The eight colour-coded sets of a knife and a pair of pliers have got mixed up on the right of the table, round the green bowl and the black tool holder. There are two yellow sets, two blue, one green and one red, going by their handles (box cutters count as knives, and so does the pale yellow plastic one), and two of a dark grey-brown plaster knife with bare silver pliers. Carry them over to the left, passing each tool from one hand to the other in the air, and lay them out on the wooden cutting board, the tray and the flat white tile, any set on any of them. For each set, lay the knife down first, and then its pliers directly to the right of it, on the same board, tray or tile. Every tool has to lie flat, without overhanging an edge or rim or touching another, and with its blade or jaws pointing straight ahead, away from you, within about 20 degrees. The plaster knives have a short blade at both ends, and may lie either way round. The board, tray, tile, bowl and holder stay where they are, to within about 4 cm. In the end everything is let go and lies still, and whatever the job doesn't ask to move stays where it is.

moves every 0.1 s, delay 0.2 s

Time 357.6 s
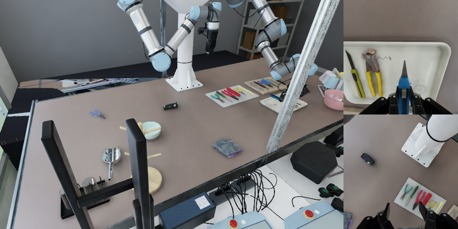C535 R568614595500600500549500587073 L708690566484594530413500451025

L504501501
L502500500
hold
hold
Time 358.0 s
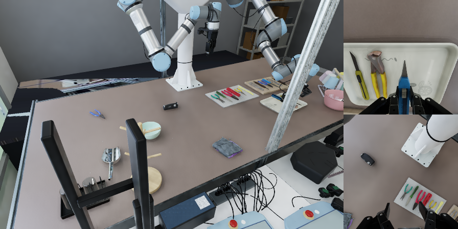C535 R568614595500600500549500587073 L710691568483594530413500451025

hold
R500503499
R497510496
R493522491
R486537486500501500500
R478553480
R469567474500502500500
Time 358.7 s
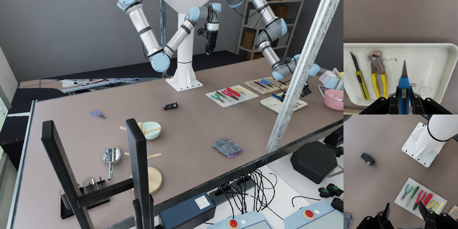C535 R567616594500600500549500587073 L711691568483594530413500451025

R458579469
R447588464500503500500
R434594461
R421597459500503500500
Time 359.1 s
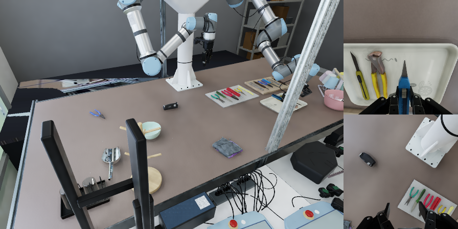C535 R561631588500600500550500586073 L711691567483594530413500451025

R435574468
R425572468
R413569468500502500500
R397570465500502499500
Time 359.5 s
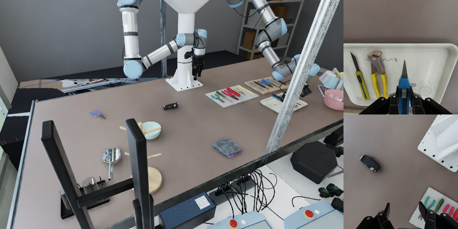C535 R544653579500600500552500585073 L711691567483594530413500451025

R415554473
R404550472500502500500
R395543473500503500500
R381539473
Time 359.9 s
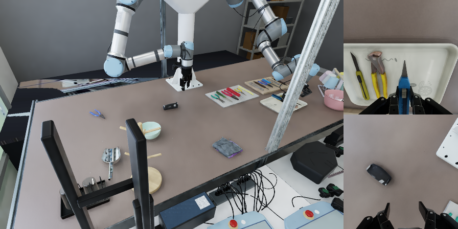C535 R523669571500600500554500584073 L711691567483594530413500451025

R404528479
R398521481500502500500
R395512483500502500500
R387505484500503500500
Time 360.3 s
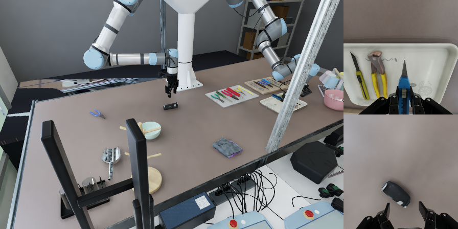C535 R498679565500600500556500583073 L711691567483594530413500451025

R382498485
R385490488
R392483491501502500500
R403479494501502500500
